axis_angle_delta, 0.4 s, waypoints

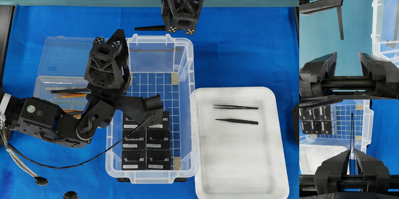R 150 -32 263, -20 20 -96, 98 2 -20, 8. L 114 62 249, 93 -27 -25, -25 3 -97, 41. Camera -163 -2 766, 30 2 -95, 2 -100 -1

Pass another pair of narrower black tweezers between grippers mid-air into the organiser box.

right position: 0.4 1.2 0.0; rotation: -0.38 0.25 -0.89 0.4; gripper: 0.0
left position: 0.4 -1.8 1.2; rotation: -0.86 -0.49 -0.14 2.2; gripper: 4.2
